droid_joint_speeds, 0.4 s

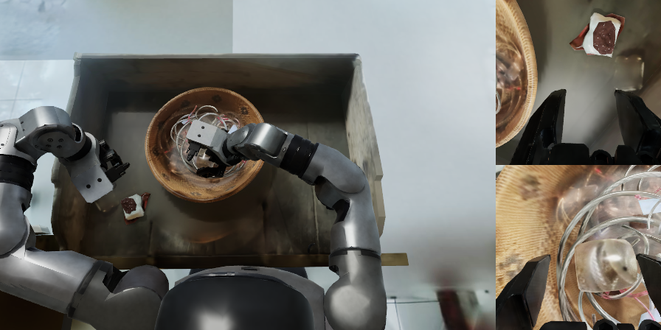R joints -84 -19 65 20 69 54 16, 285 109 58, 4 62 -78, 97 -23 -13, 68. L joints -119 89 -128 27 -25 -70 -83, 219 279 128, -12 -7 -99, -56 83 0, 38. Camera 74 -1 665, 32 2 -95, 5 -100 0

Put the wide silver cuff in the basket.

[-0.26, -0.71, -0.19, -0.55, 0.19, 0.30, 0.23, 0.15, 0.00, 0.00, 0.00, 0.00, 0.00, 0.00, 0.00, 0.52]
